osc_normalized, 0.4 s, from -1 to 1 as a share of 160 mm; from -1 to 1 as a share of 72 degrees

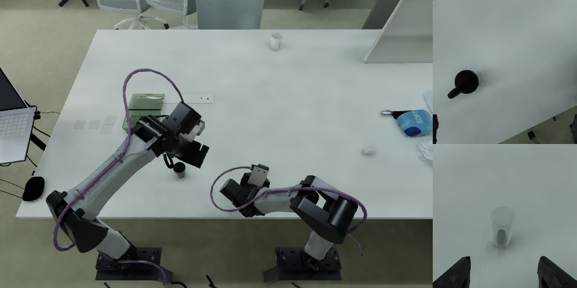R 288 -158 67, 80 -37 -47, -40 -92 3, 47. L 283 91 270, 35 -19 -92, -45 -89 1, 90. Camera -106 4 940, 53 0 -85, 0 -100 0

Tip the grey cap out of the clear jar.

[0.006, 0.048, -0.059, -0.009, -0.021, -0.017, -0.04, 0.003, -0.055, -0.004, -0.004, -0.002, -0.010, -1.00]
